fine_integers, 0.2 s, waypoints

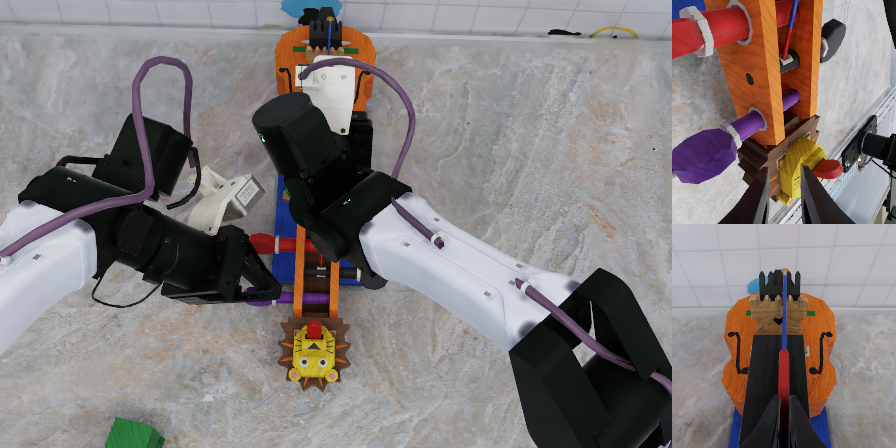R 507 8 160, 91 -2 -42, -2 -100 1, 5. L 290 67 141, -4 -72 -70, -22 -67 71, 16. Camera 1 8 841, 47 -2 -88, 1 -100 2
50741,796,15954,26333,-178,16740,496,29047,6675,14123,23233,-2805,648,1590

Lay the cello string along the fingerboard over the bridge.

50435,772,15391,26512,-172,16739,0,29050,6675,14122,23237,-2809,653,1575
